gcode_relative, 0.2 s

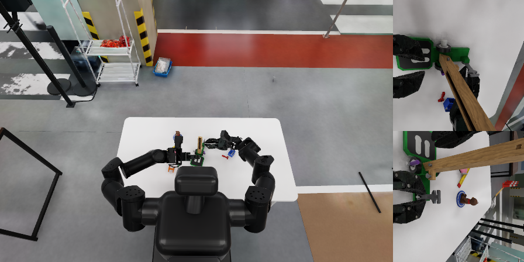R 570 -69 43, 26 83 -50, 96 -27 5, 11. L 458 -11 57, 34 -61 -72, -25 -79 55, 21. Camera -189 -4 1384, 54 0 -84, 1 -100 1

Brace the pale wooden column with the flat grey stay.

T1 G91 G1 X-4.1 Y-0.7 Z-0.9 A-2.2 B-8.0 C0.4 S0.0
T2 G91 G1 X0.0 Y0.0 Z0.0 A0.0 B0.0 C0.0 S22.4
